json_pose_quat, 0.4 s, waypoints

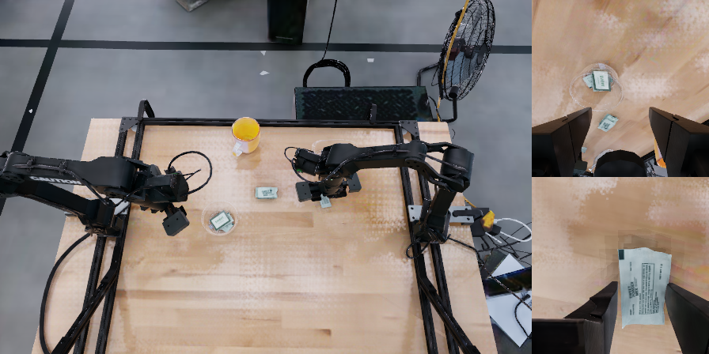R 101 -169 32, -1 1 -100, 21 -98 -1, 31. L 16 233 175, 16 -26 -95, 83 55 -1, 56. Camera -291 -1 1050, 41 1 -91, 2 -100 0
{"right": {"position": [0.101, -0.169, 0.032], "rotation": [0.003, -0.994, -0.105, 0.003], "gripper": 0.031}, "left": {"position": [0.016, 0.233, 0.175], "rotation": [0.135, 0.468, 0.870, -0.078], "gripper": 0.056}}

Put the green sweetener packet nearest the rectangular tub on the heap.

{"right": {"position": [0.111, -0.080, 0.055], "rotation": [0.001, -0.890, -0.455, 0.000], "gripper": 0.027}}
